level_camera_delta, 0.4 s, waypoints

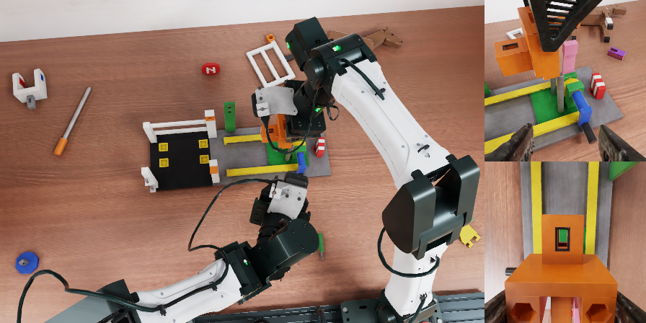R 104 740 339, -25 97 -2, -10 0 100, 58. L 97 750 217, 25 40 88, 96 0 -27, 40. Camera 910, 1 94 33, 100 -1 0

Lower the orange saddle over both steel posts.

R500509500501500501486 L500500501500500500499
